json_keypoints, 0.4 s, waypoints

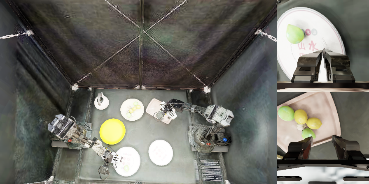R 168 -203 69, -8 7 -99, -77 -63 2, 49. L -172 143 17, -21 -41 -89, 17 88 -45, 0. Camera -233 1 1252, 45 1 -89, 3 -100 0
{"right": {"points": [177.0, -210.5, 188.2, 194.3, -180.8, 68.2, 140.9, -224.5, 69.5]}, "left": {"points": [-146.7, 191.8, 123.8, -170.5, 151.3, 12.9, -173.9, 133.8, 21.8]}}

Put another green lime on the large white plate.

{"right": {"points": [206.3, -183.2, 168.1, 224.6, -152.3, 48.4, 170.7, -196.4, 49.0]}, "left": {"points": [-144.6, 195.0, 118.7, -166.8, 157.3, 6.5, -170.3, 139.5, 15.0]}}
